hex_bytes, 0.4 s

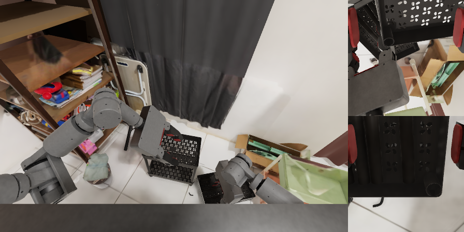R 262 989 271, -1 100 1, 16 1 -99, 106. L 12 678 392, 48 87 13, 23 -26 94, 106. Base. Camera 1093, 0 73 68, 100 0 0

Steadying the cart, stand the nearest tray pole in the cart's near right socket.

7D080C8268077FC7B1A30800800800800800800000800800800
